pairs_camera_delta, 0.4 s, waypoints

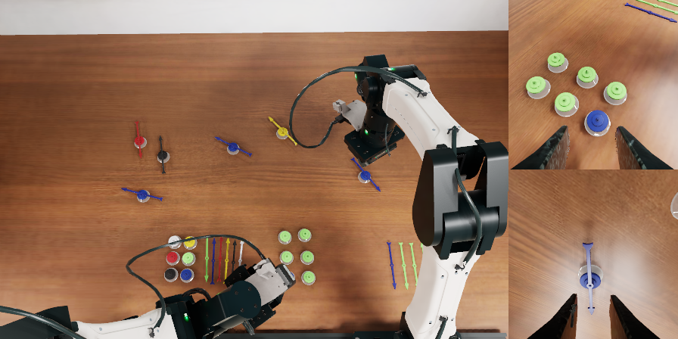R 240 -25 910, 6 47 88, 85 -49 20, 23. L 45 212 824, 67 -18 72, 55 78 -31, 35. Camera 897, -1 -38 -92

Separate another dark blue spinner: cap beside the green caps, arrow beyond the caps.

R: position x=-7 y=+3 z=+10 rotation rx=+0.5 ry=-0.4 rz=-1.5 grip=+1 | L: position x=+4 y=-5 z=-4 rotation rx=+0.0 ry=+1.0 rz=-0.2
